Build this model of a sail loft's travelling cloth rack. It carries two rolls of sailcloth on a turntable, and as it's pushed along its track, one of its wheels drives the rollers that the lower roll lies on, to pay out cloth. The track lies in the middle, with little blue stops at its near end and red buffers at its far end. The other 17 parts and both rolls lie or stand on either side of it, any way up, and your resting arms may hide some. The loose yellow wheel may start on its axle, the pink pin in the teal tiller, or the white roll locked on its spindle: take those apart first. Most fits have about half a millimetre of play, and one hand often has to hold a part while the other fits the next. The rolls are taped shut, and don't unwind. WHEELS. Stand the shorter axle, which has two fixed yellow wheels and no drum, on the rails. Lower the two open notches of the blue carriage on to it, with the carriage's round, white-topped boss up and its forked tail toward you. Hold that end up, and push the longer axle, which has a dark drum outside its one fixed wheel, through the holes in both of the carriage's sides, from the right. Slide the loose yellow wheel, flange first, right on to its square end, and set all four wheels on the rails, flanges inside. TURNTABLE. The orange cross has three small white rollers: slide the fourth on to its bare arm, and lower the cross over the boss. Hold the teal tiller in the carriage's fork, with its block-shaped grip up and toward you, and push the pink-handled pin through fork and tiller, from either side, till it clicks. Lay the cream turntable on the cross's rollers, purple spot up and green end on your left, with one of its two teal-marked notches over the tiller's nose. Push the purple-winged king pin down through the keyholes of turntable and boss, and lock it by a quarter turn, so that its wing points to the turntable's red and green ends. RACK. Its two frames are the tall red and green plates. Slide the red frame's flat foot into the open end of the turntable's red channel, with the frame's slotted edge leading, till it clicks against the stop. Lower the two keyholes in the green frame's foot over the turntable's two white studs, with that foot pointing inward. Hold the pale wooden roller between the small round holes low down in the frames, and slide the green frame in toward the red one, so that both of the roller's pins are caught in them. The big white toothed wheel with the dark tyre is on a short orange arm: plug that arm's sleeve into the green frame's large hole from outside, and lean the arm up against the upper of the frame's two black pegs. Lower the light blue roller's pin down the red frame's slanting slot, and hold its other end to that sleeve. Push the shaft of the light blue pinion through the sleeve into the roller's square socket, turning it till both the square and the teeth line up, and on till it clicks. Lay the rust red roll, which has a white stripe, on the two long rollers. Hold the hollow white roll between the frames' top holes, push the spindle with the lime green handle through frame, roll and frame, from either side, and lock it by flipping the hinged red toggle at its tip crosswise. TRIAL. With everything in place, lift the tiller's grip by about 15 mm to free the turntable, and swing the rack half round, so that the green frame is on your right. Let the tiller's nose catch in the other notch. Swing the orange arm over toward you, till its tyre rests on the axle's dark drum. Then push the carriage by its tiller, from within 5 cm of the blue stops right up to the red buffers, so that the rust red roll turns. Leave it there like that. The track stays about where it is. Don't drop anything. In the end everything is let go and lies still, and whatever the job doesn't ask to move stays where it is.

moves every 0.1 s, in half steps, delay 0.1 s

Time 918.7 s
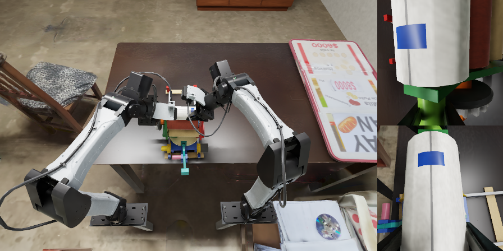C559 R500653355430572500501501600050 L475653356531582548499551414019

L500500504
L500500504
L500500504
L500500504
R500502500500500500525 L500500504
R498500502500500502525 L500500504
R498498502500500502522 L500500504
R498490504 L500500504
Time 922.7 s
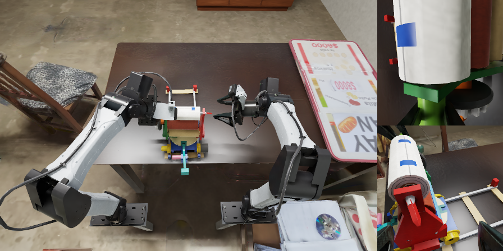C559 R527649359408535519522505597073 L475653356531582549499551414019

L498500504
L498500504
L498500504
R500500498498500500460 L498500504
R500500498500500500460 L498500504
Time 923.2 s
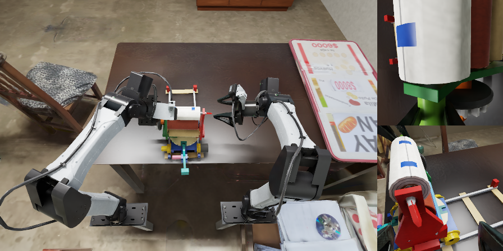C559 R527649359408534519522505597055 L475653356531582549499551414019

R500500498500500500460 L498500504
R500500498500500500466 L498500504
R500502500498500500474 L498500504
L498500504
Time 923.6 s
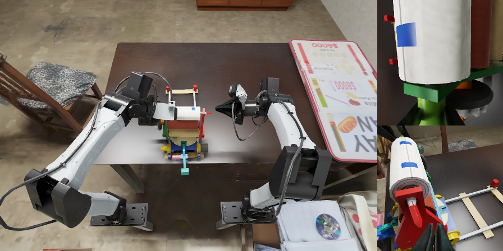C559 R527649358408534519522505597000 L475653356531582549499551414019

L498500504
L498500504
L498500504
L498500504
L498500504
L498500504
L498500504
R500500494482506505500 L498500504
R501498486463514510500 L498500504
R502496474439522516500 L498500504
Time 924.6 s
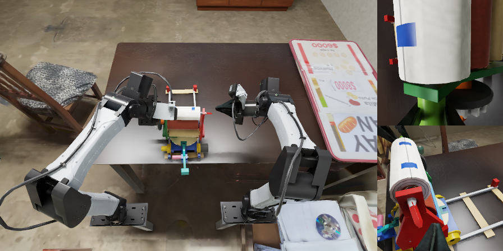C559 R527649358408534519524511596000 L475653356531582549499551414019

R503496460421528521500 L498500504
R494496462429524519500 L498500504
R482500467439520516500 L498500504
R473508482461512511500 L498500504
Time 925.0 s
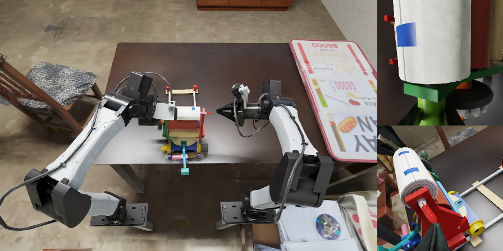C559 R527648354408533520534543584000 L475653356531582549499551414019

R467512492476506506500 L498500504
R472512506492502501500 L498500504
R481510513 L498500504
R489512517506502496500 L498500504
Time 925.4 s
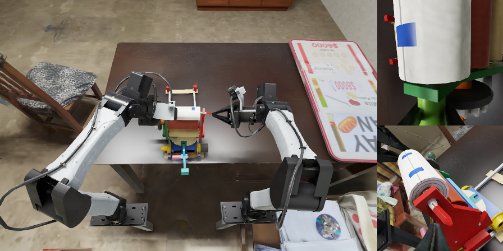C559 R523650353407531518533555577000 L475653356531582549499551414019

R491518519506502496500 L498500504
R493522518506502496500 L498500504
R493526518504502494500 L498500504
R493528518504502494500 L498500504
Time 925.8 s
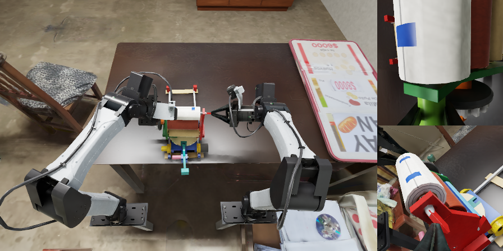C559 R522650354407530519533554577000 L475653356531582549500551414019

R491530521504500494500 L498500504
R489534521502500494500 L498500504
R485534521502502494500 L498500504
R483532517501502492500 L498500504
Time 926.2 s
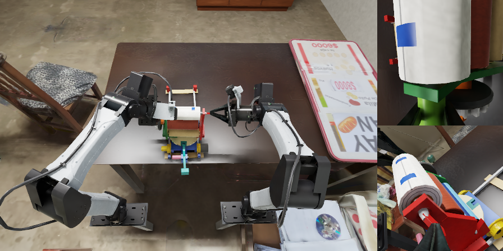C559 R521652356406530519532554578000 L475653356531582549500551414019

R479528517503502492500 L498502504
R481524517503502492500 L498500504
R481524517504502494500 L498500504
R487522515502502494500 L498500504
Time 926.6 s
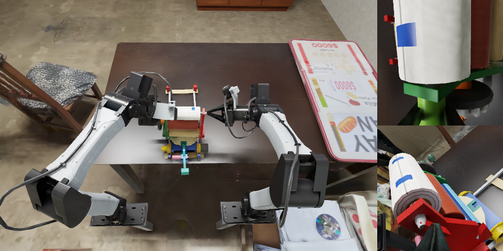C559 R519653356406530518532554578000 L475653356531582549500551414019

R491522513504502494500 L498502504
R493520512504502494500 L498502504
R493520510504502494500 L498502504
R493520510503502492500 L498500504
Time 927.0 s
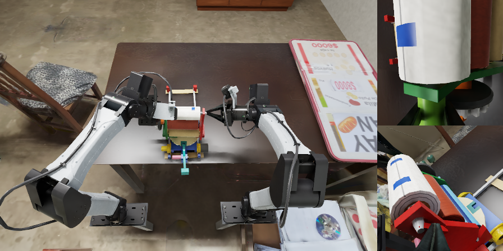C559 R518653357406530519533554578000 L475653356531582549500551414019

R493520510503502492500 L498500504
R495518508502502494500 L498500504
R496516504 L498500504
R496510500 L498500504
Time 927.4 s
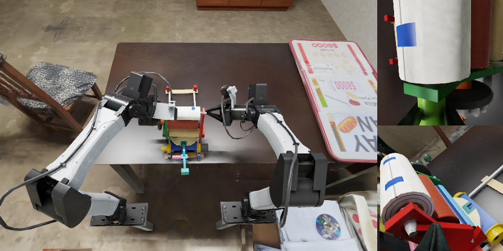C559 R518655358408532521535551578000 L475653356531582549500551414019

R496506498 L498500504
R496502496 L498500504
R498500496 L498500504
R498500496 L498500504
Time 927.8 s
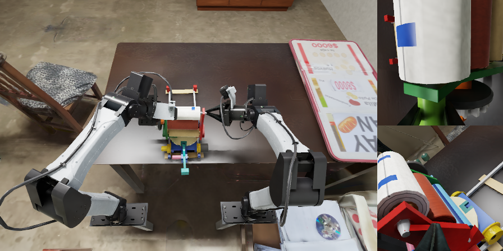C559 R518655359408533521536551578000 L475653356531582549500551414019

R498500496 L498500504
R498500496 L498500504
R498500496 L498500504
R498500496 L498502504
R498500496 L498500504
R498500496 L498500504
R498500496 L498500504
R498500496 L498500504
R498500498 L498500504
L498500504
R496498498 L498500504
R496498496 L498500504
R498494496 L498500504
R514488497502502502500 L498500504
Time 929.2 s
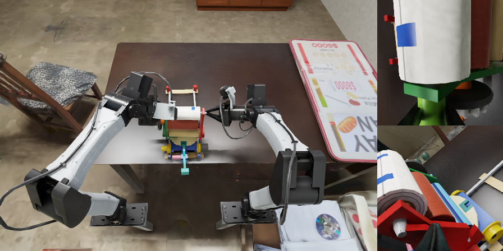C559 R518656359408533521536552578000 L475653356531582549500551414019

R526484498 L498500504
R528484498504504502500 L498500504
R534478498506502502500 L498500506
R538474500508504501500 L498500506
R540470501510504499500 L498500504
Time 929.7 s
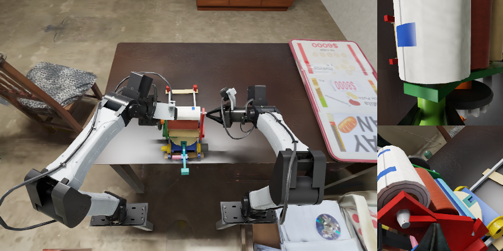C559 R519657356407533517534556576000 L475653356531582548500551414019

R543468509512506497500 L498500506
R537466512516506497500 L498500506
R537466514516506497500 L498500506
R539468514514506497500 L498500504
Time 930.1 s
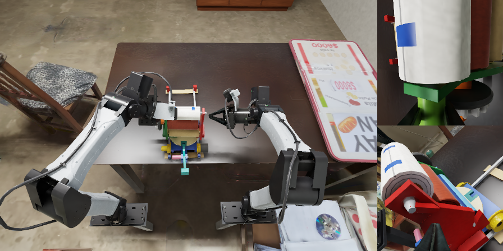C559 R521656355407532517534556576000 L475653356531582548500551414019

R541464513514506497500 L498500504
R535468514514506497500 L498500506
R529474514514506497500 L498500506
R525480514512506497500 L498500504
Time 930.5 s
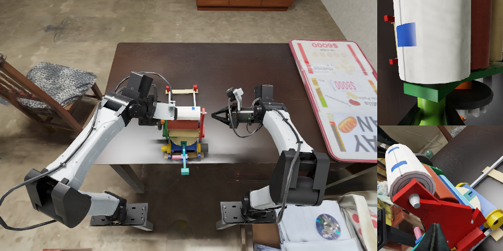C559 R523655354407532518534555576000 L476653356531582549500551414019

R525478516512506497500 L498502504
R525478518512506497500 L498502504
R525478518512506497500 L498502506
R521482517512506499500 L498502506
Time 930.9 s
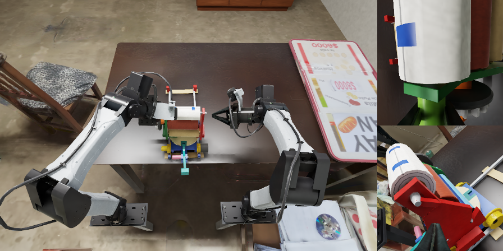C559 R525653355407532519535553577000 L476653356531582549500551414019

R513490509506504500500 L498502504
R504496504 L498502504
R500496502 L498502506
R500496502 L498500506
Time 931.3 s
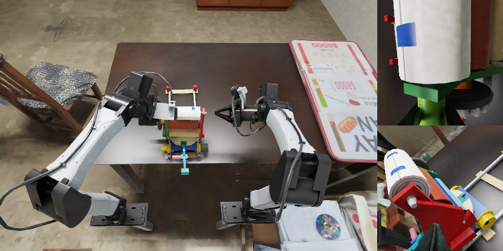C559 R526653356408532521536552577000 L476653356531582549500551414019

L498502504
L498502504
L498502506
L498502504
L498500504
L496502506
L498502504
L498502504
L498502504502498502534
L496502506502498502534
L492502506502498504526
L467498512507490514500
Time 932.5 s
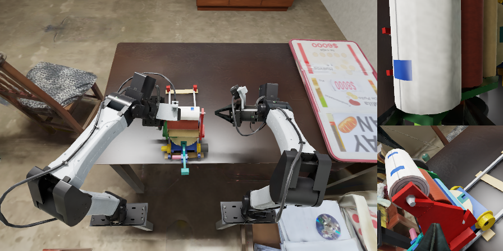C559 R526653356408532521536552577000 L481654355538581545499549413052

L459498513507488516500
L461498511507490516500
L463498510507490516500
L464498508507490514500
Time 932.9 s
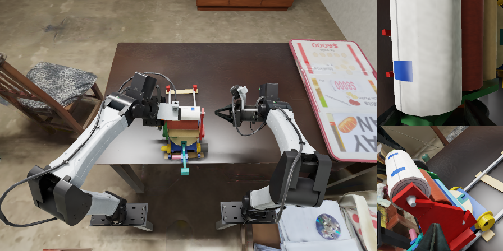C559 R526652356408532522536552578000 L480654355536581546500549413052

L472496506507494512500
L480496501505496510500
L481486491
L481476483498500502500
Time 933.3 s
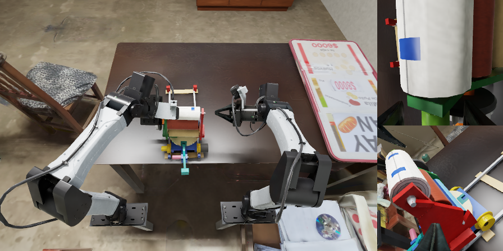C559 R526652356408532522536552578000 L477653357531581549500552415052

L480464473
L484452467
L501438458498502496500
L513430449496500494500
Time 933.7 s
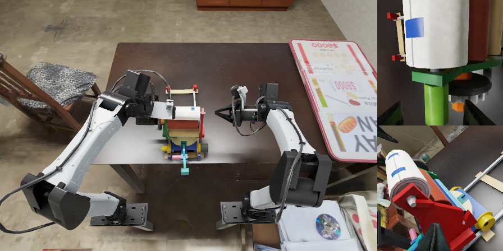C559 R526652356408532522536552578000 L473648354530581550500552415052

L528424432492496493500
L539420415487490491500
L540454411479474491500
L533490414471458492500
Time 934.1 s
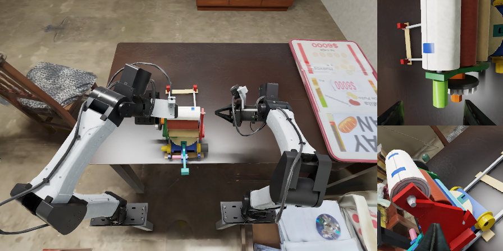C559 R526652356408532522536552578000 L480634345533580550503553415052

L525540428468440494500
L522568442466426496500
L521584451474418498500
L517596455476414500500
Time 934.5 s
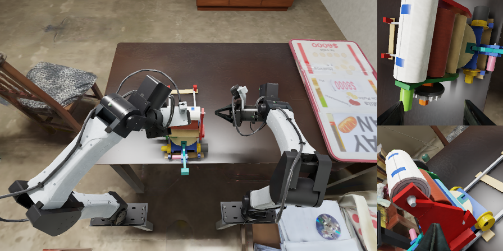C559 R526652356408532522536552578000 L486639334524585547526541413052

L515596457486414499500
L511588459496412498500
L509578459506416496500
L508570461516418493500
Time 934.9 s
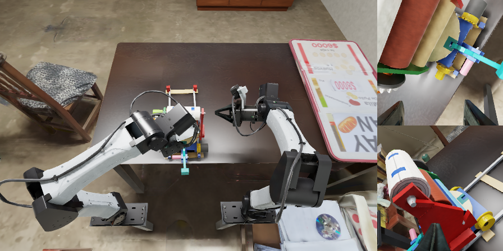C559 R526652356408532522536552578000 L489653325508588548555536425052

L504562464525420488500
L506558466531424486500
L506548468539430477500
L506542470544434473500
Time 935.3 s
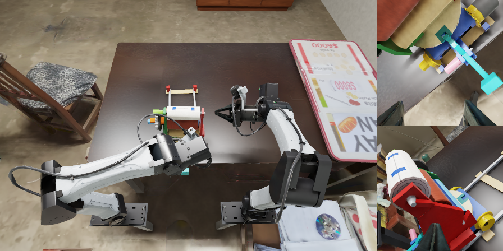C559 R526652356408532522536552578000 L491662318496582557576540449052

L504536470550440465500
L506530470556446460500
L510530471555454454500
L514530471557458448500
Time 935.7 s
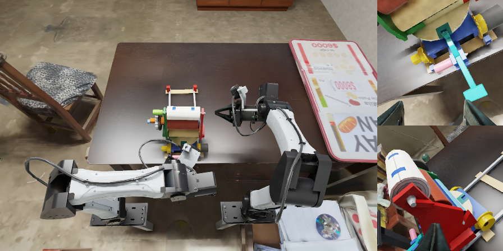C559 R526652356408532522536552578000 L493667310494569572591533476052

R504484498498504500500 L524546474551462449500
R506466496496510502500 L533560476547464449500
R509426485494520502500 L531570480539470455500
R515394477490530503500 L527572480535474460500
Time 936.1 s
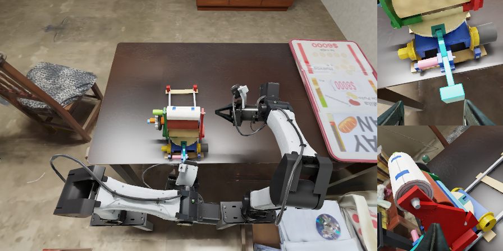C559 R526648355408531524537553576000 L497677305495555583599515496052

R495396480486530493500 L517552487528482468500
R471418486477528485500 L509538491525488476500
R431478494464520468500 L500516498517494485500
R402526500457514453500 L496506500516498495500
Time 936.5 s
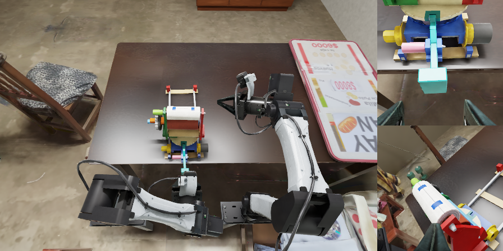C559 R521628351412534532546549574000 L500684303496549587600499506052

R398554501460512440500 L492502503512500503500
R408568506468514434500 L492502503512502507500
R420572497479518429500 L490502501511504509500
R425564487491516426500 L490502501511504511500
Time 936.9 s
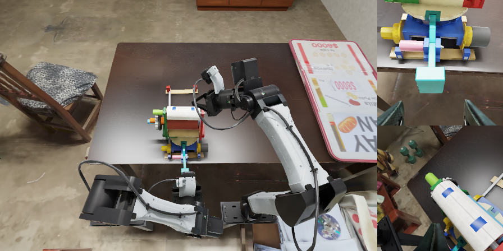C559 R499629347422558523554544572000 L500684303496548588600495507052

R426560475503516428500 L490502501509502511500
R426558471511514429500 L492500503507502510500
R442568478512516437500 L490496503505500508500
R455572491513518445500 L490494501503500508500
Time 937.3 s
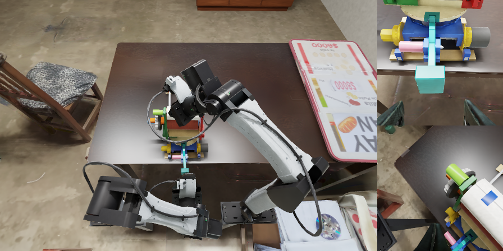C559 R480633337439576522559524577000 L500685303496545589600497506052

R480568507511520457500 L492496501500500506500
R493554516512520467500 L494498500
R505536520511516477500
R507526520507514484500
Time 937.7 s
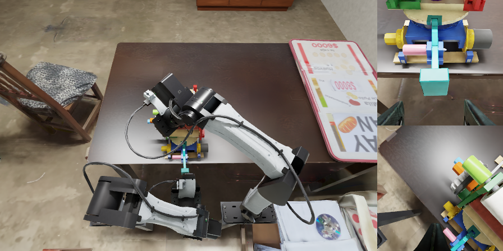C559 R476639335451583528564513575000 L499685303495544590600499506052

R507524520505512486500
R507524518503510486500
R505526516503508486500
R503524516501508488500
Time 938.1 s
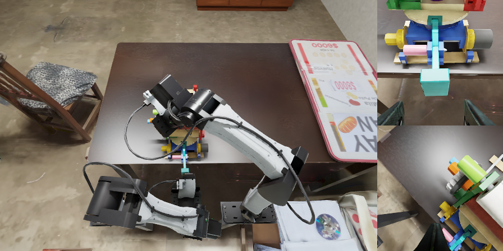C559 R477639336453583530567510574000 L499685303495544590600500506052

R503522512501506490500
R503514508501504492500
R502504504
hold
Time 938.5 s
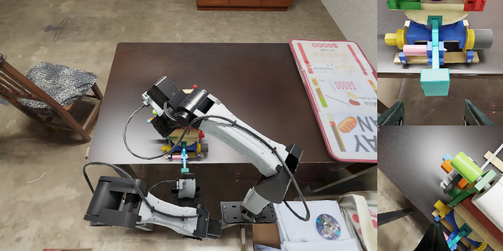C559 R477642337458585532569507572000 L499685303495544590600500506052

hold
hold
hold
L499506512
L498512526
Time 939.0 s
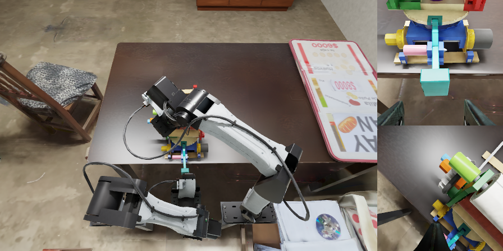C559 R477642337459585532569506572000 L499685303495544590600501505052

L502518536
L511514539499498492500
L520510535501500488500
L524506529501502486500
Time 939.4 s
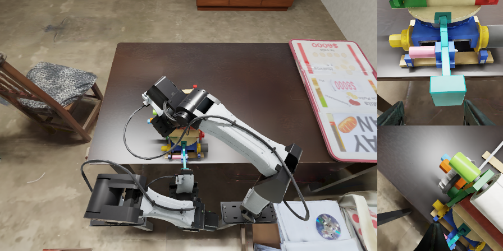C559 R477642337459585532569506572000 L496689308491545589600506507052

L524502527503502486500
L522498525505502486500
L521496523505502486500
L519496523505502486500
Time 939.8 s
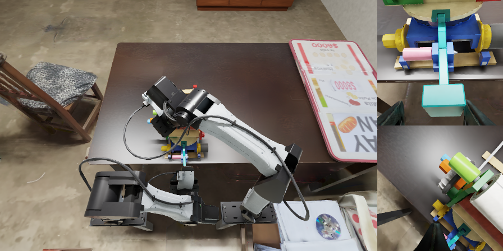C559 R477642337459585532569506572000 L496691311492546588600506506052

L519494523505500486500
L519492521505500486500
L521490515507500486500
L519490511507500486500
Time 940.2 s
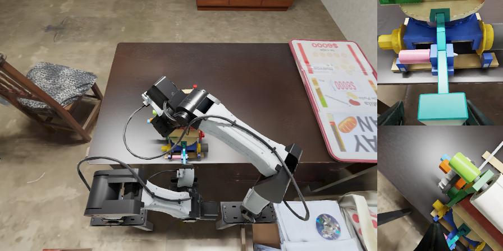C559 R477642337459585532569506572000 L497692313492547588600506506052

L519488511507500486500
L517488509505500486500
L515488509505500486500
L515488509505498486500
